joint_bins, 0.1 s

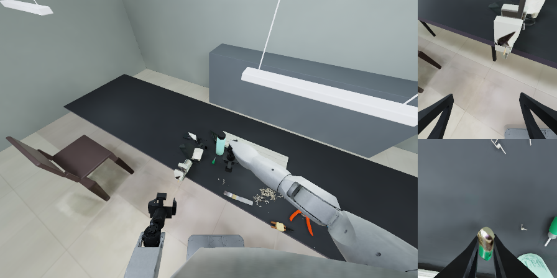R joints -35 -19 58 60 64 38 67, 587 -85 55, -2 -1 -100, 26 96 -2, 18. L joints -42 7 5 -115 1 23 0, 328 299 136, 78 7 -63, -1 -99 -13, 89. Torso joints -41. Base. Camera 158 61 916, 60 0 -80, 0 -100 0

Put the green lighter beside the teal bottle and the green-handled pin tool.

121 139 131 112 133 131 121 0 128 128 128 128 128 128 128 253 128 128 128 128
